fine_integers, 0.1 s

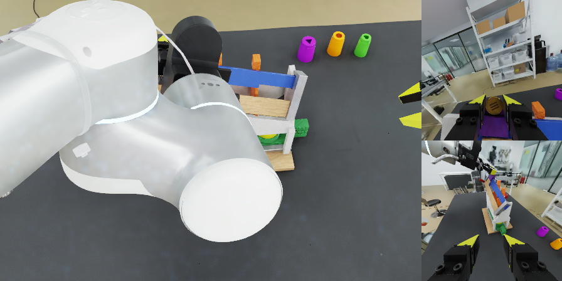R 592 -274 225, 18 77 -61, 97 -23 0, 38. L 693 90 286, 91 15 -38, 4 -96 -29, 29. Camera 182 68 842, 52 -3 -85, -7 -100 0
59180,-27380,22545,-18902,-14922,-9337,3842,69302,8993,28643,-23964,1878,-15716,2871

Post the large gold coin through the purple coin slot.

59194,-27362,22565,-18898,-14941,-9325,3840,69009,9199,28012,-23983,1953,-15599,1676
